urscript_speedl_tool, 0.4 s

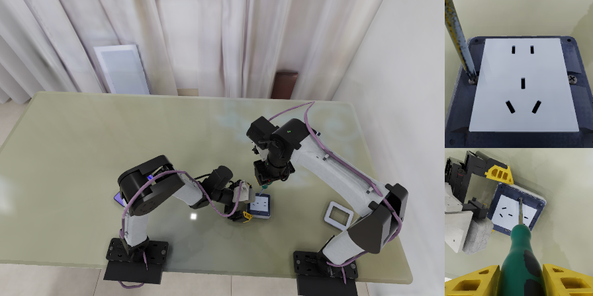R 144 691 326, -3 100 3, 95 2 32, 28. L 102 871 309, 85 52 -9, -9 -2 -100, 86. Camera 895, 0 84 54, 100 0 0

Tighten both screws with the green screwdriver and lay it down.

speedl(in_tool([-0.007, -0.001, -0.018, 0.01, 0.02, -0.11]), a=5) # right
rq_move(255) # right
speedl(in_tool([0.000, 0.000, 0.000, 0.00, 0.00, 0.00]), a=5) # left
rq_move(37) # left
